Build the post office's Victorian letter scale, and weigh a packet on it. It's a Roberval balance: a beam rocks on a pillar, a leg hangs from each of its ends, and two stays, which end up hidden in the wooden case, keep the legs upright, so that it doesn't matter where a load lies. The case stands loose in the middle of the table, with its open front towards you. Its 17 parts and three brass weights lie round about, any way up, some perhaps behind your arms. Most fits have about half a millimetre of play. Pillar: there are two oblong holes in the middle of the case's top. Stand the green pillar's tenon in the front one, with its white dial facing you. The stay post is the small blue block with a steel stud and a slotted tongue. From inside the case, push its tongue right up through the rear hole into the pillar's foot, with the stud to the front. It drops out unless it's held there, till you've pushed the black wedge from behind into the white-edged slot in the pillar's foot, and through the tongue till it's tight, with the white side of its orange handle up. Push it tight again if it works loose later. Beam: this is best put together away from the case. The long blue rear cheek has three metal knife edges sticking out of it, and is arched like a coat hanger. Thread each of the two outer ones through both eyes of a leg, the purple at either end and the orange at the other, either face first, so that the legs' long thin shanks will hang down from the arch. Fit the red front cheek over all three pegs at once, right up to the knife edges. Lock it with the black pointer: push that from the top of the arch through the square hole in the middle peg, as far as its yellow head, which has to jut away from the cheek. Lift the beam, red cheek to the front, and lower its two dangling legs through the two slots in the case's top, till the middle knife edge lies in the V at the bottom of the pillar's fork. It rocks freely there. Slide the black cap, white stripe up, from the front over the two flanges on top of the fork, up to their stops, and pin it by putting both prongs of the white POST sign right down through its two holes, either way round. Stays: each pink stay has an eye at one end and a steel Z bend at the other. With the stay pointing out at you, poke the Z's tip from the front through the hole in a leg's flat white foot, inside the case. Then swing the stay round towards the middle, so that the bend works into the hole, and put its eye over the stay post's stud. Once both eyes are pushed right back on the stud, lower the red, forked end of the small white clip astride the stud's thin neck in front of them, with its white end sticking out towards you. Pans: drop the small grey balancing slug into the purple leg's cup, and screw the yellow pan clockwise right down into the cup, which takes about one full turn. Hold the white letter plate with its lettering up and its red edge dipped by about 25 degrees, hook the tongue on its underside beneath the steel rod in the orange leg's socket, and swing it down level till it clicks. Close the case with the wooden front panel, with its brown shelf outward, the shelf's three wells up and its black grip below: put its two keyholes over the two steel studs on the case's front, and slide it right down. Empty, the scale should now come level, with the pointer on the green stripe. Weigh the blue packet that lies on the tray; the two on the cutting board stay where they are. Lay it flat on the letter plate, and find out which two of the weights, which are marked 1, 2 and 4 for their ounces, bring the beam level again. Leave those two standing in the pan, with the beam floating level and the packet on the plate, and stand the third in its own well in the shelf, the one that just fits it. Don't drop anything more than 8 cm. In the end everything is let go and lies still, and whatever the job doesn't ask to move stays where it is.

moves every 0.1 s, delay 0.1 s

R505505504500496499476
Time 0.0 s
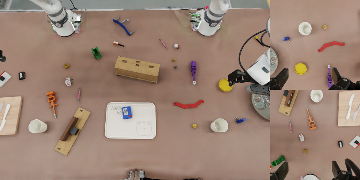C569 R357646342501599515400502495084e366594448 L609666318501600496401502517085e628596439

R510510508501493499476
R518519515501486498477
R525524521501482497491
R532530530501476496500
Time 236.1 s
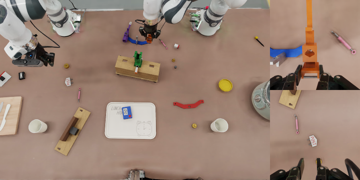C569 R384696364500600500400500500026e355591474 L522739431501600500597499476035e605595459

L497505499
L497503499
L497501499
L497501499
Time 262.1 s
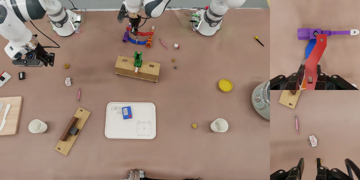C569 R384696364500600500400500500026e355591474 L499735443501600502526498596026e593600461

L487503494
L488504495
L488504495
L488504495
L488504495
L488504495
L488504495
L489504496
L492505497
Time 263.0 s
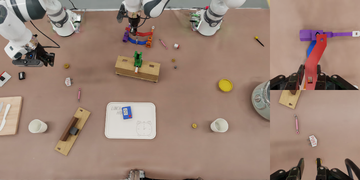C569 R384696364500600500400500500026e355591474 L497735442501600500526500597026e592601460

L495504498
L499502498
hold
L501498498
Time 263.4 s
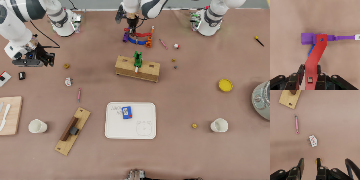C569 R384696364500600500400500500026e355591474 L495737442501600500525500597026e590602460

L502498499
L502498499
L502498499
L502498499
L502498499
L502498499
L502498499
L502500500500500502490
L502502501
L503503502
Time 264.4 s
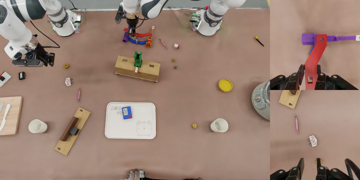C569 R384696364500600500400500500026e355591474 L495737441500600500525500597026e590602460

L505503502
L506503502
L506502501
L506502501
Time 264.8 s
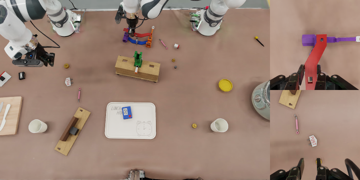C569 R384696364500600500400500500026e355591474 L494737441499600500525501597026e590602460

L506502501
L506502501
L505502501
L504500501
L502498501
L501497501
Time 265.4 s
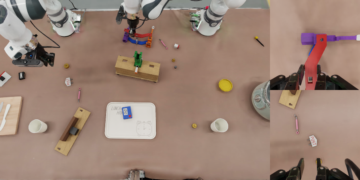C569 R384696364500600500400500500026e355591474 L495738442500600500525501597026e590602460

L501497501
L501497501
L501497501
L501497500
L501497500
L501497500
L501497500
L501497500
L501497500
L502497500
L502498500
L502499501
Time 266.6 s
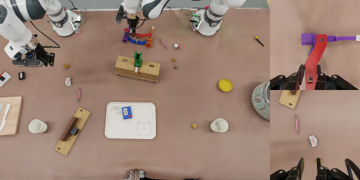C569 R384696364500600500400500500026e355591474 L495737442499600500525501597026e590602460

L502500501
L502501501
L502501501
hold
hold
L501501500
L501502500501500500490
L501502500
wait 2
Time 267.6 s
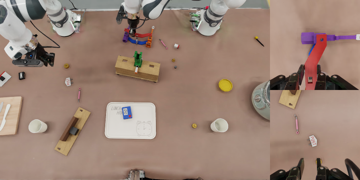C569 R384696364500600500400500500026e355591474 L496738441499600500525501597026e590602460

hold
hold
hold
hold
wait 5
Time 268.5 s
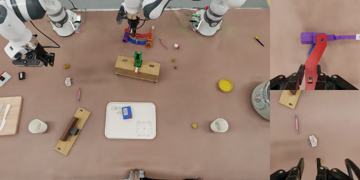C569 R384696364500600500400500500026e355591474 L496738442499600500525500597026e590602460

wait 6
L500502500
L499503500
L499505500
L499506500
L499507500
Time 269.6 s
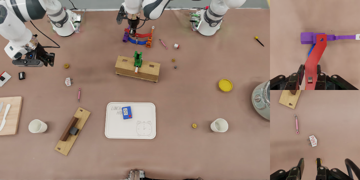C569 R384696364500600500400500500026e355591474 L496738442499600500525500597026e590602460

L499507500
L498508500
L498508500
L497507500
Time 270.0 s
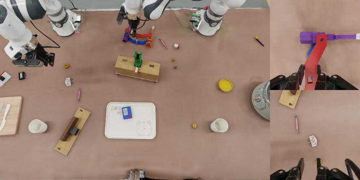C569 R384696364500600500400500500026e355591474 L496739442499600500525500597026e590602460

L497506500
L497505499
L498505500
L498505500
L498505500
L498505500
L498505500
L498505500
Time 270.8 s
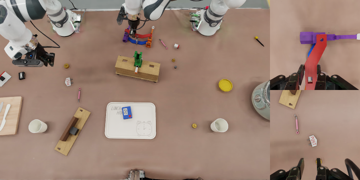C569 R384696364500600500400500500026e355591474 L496739442499600500525500597026e590602460

L498504500
L498502500
hold
L498499500
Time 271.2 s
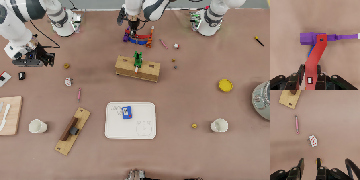C569 R384696364500600500400500500026e355591474 L496741442499600500525500597026e589603459

L497498500
L497498500
L497498500
L497498500
L497498500
L497498500
L497498500
L498498500
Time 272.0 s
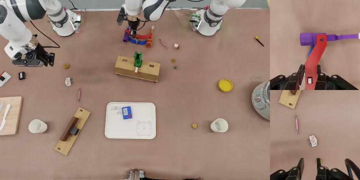C569 R384696364500600500400500500026e355591474 L496741442499600500525500597026e589603459

hold
hold
hold
hold
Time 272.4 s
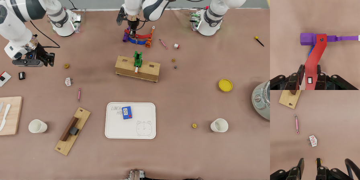C569 R384696364500600500400500500026e355591474 L495741442499600500525500597026e589603459

L501502500
L501505500
L502508500
L502510500
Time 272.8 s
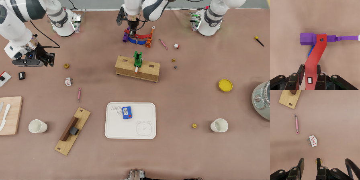C569 R384696364500600500400500500026e355591474 L495741442499600500525500597026e588603459

L501511500
L501512500
L500509500
L500507500
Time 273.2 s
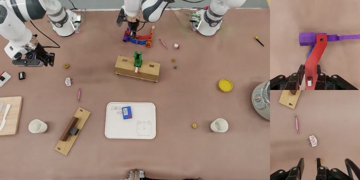C569 R384696364500600500400500500026e355591474 L496743442500600501525499597026e587604459

L500504500
hold
hold
hold
L500503500
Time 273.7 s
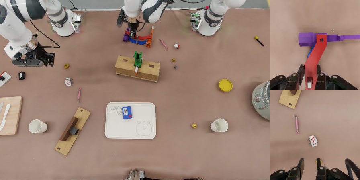C569 R384696364500600500400500500026e355591474 L496744442500600501525499597026e586604459

L501505500499501502490
L501506501
L502507501
L503505500
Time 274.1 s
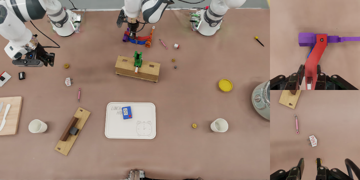C569 R384696364500600500400500500026e355591474 L495746442499600500525500597026e586605459

L503503500
L503503500
L503503500
L503502500
L503502500
L503502500
L503502500
L503502500
L503502500
L503502500
L503502500
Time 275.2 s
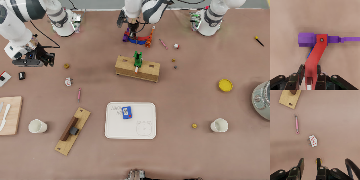C569 R384696364500600500400500500026e355591474 L495746442498600500525500597026e585605459

L503501500
L503501500
L502501500
L501501501
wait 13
L501501500500500500514
L501501500500500500510
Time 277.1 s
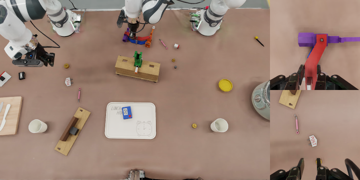C569 R384696364500600500400500500026e355591474 L495746442498600500526500597026e585605459

L501501500500500500510
L501500500500500500505
L501499500
L500497500
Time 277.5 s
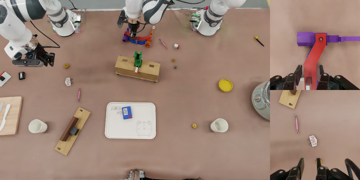C569 R384696364500600500400500500026e355591474 L496747442498600500526500597035e585605459

L499497499
L499497499
L499497499
L499497499
L499497499
L499497499
L499497499
L499497499
L499497499
L499497499
L499497500
L500498500
L501498501
L502499501
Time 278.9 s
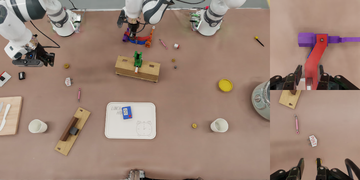C569 R384696364500600500400500500026e355591474 L495747442497600500526501597035e585605459

L502499501
L502499501
L502499501
L502499501
L502499501
L501499501
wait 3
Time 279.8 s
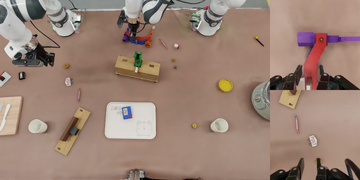C569 R384696364500600500400500500026e355591474 L495747442498600500526500597035e585605459

L500493500500500500525
L501488500500500500525
L501482500500500500524
L501478500500500500512
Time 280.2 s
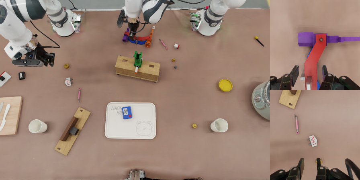C569 R384696364500600500400500500026e355591474 L495745442498600500526500597060e587604459

L504475499500499499500
L506473497501499499500
L516476491505497497500
L525479486508495496500
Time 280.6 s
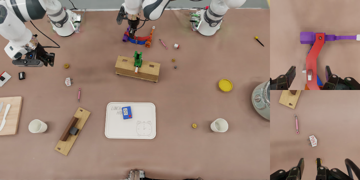C569 R384696364500600500400500500026e355591474 L497737442500600501525499597060e591602459

L535483483512493495500
L541486482514492495500
L539490486514493495500
L542490490514493496500
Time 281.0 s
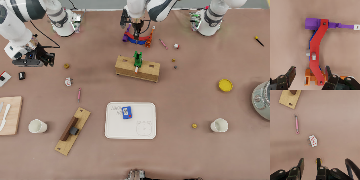C569 R384696364500600500400500500026e355591474 L505732436505599512518487597060e596599457

L544490493515492497500
L541491495514492497500
L544489494514490498500
L545488494514489498500
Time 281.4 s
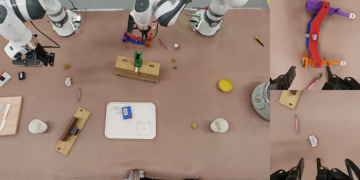C569 R384696364500600500400500500026e355591474 L517729432509596527509472595060e601598455

L543489496513490499500
L545489496513489499500
L546489496513488499500
L544490497512488499500
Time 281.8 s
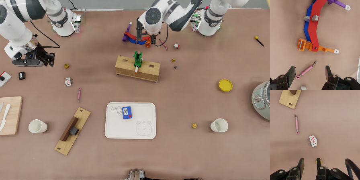C569 R384696364500600500400500500026e355591474 L530726430509591541498459591060e606596453

L545491496511486499500
L545492497511485499500
L545492497510485499500
L546494497509485499500
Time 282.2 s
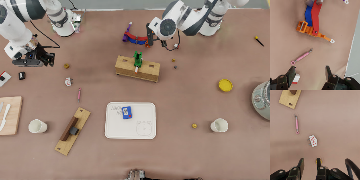C569 R384696364500600500400500500026e355591474 L543723427507585553485449584060e612594453

L546495497509484499500
L546496497508484499500
L546497497507483498500
L546499496506483497500
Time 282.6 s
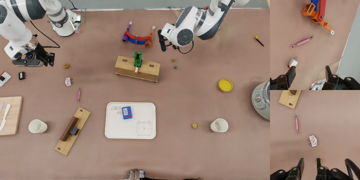C569 R384696364500600500400500500026e355591474 L557721424502579561471442576060e618593453

L546500497505483496500
L547502496504482495500
L549503496503482493500
L550504495502482492500
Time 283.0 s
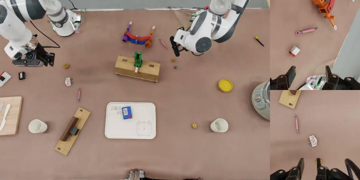C569 R384696364500600500400500500026e355591474 L570721422494575566458438566060e624592453

L551505496501483491500
L551506496501483491500
L550506496501483491500
L550507496500483491500
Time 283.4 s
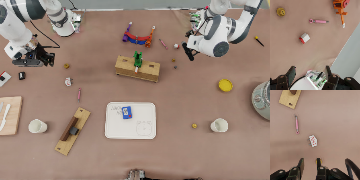C569 R384696364500600500400500500026e355591474 L584723419488574567443440556060e629592454

L550508496500483491500
L549508497499483491500
L549509497498483491500
L549510497498483491500
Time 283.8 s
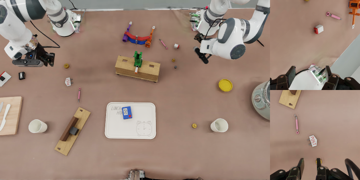C569 R384696364500600500400500500026e355591474 L599725417483573566430444545060e633592455

L549512496497483491500
L549513496496483490500
L549514496496483490500
L548513497496483490500
